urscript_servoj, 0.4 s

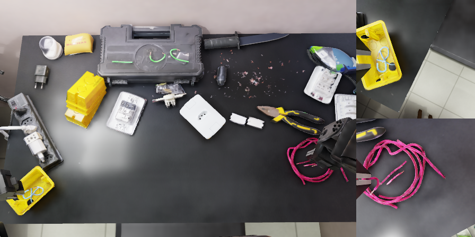R joints -61 -75 87 -126 127 -70 -12, 277 -349 80, 1 0 -100, -86 52 0, 2. L joints 90 77 58 -121 -45 -35 -51, 193 408 99, 0 0 -100, -42 91 0, 12. Camera 150 6 862, 28 0 -96, -1 -100 0
servoj([-1.0687, -1.3162, 1.5258, -2.1968, 2.2227, -1.2262, -0.2119]) # right
rq_move(249) # right
servoj([1.5735, 1.3383, 1.0077, -2.1079, -0.7910, -0.6131, -0.8919]) # left
rq_move(225) # left

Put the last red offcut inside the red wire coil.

servoj([-1.0094, -1.3113, 1.6411, -2.0335, 2.4087, -1.0233, -0.2968]) # right
rq_move(255) # right
